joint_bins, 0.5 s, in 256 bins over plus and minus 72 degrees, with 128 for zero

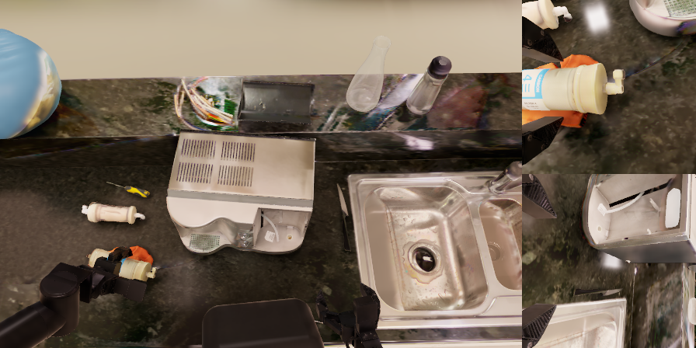R joints 58 -11 -3 -143 -8 23 2, 268 -223 131, 80 13 -58, 14 -99 -1, 103. L joints -7 80 -49 -114 -22 20 -30, 353 375 36, 37 -7 -93, -88 29 -38, 74. Camera 37 -3 1291, 44 -2 -90, -2 -100 1

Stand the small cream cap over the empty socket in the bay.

128 128 128 128 128 128 128 255 131 157 127 99 155 139 145 183
